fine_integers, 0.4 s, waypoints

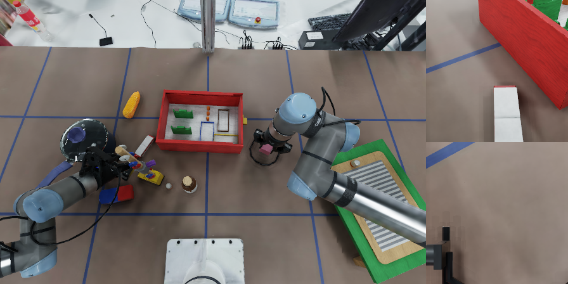R 445 -239 56, 1 -1 -100, -48 -88 0, 41. L 405 288 50, 61 -36 -71, -51 -86 0, 41. Camera 188 -20 788, 36 -1 -93, 0 -100 1
44451,-23891,5584,30356,-7810,194,4076,40469,28767,4990,26328,-7252,10960,4120

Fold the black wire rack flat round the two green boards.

44973,-23910,5975,30297,-7627,16,141,40469,28763,4992,26328,-7253,10961,4117
